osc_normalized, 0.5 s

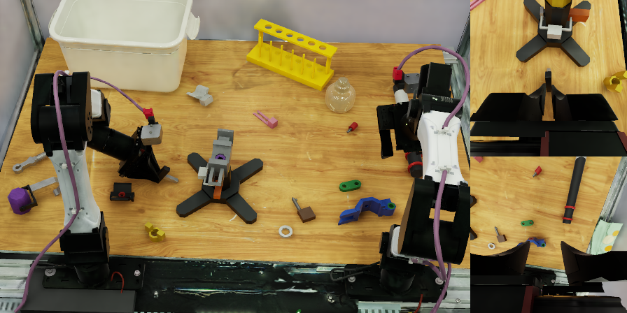R 239 -326 158, 56 9 -82, 17 -99 0, 67. L 259 206 32, -1 -83 -56, -100 0 2, 12. Camera -668 0 1199, 64 2 -77, 3 -100 0

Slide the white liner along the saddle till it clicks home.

[0.000, 0.000, 0.000, 0.000, 0.000, 0.000, -0.50, 0.002, 0.000, 0.001, 0.002, -0.004, 0.003, 0.27]
